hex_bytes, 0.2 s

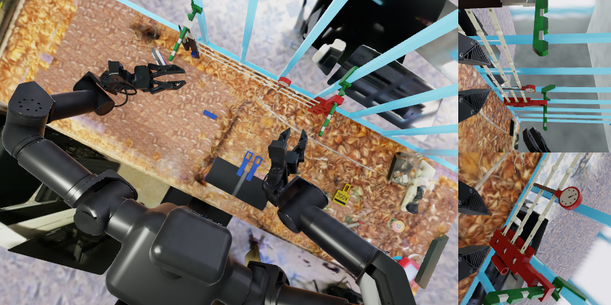R 236 783 54, 42 57 70, 88 -45 -16, 41. L -165 801 255, 100 0 6, 6 1 -100, 32. Camera 996, 0 100 -2, 100 0 0

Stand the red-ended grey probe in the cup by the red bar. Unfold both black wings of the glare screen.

79782F7E68087CB7879B27DB8898407F97FE7FFAF2
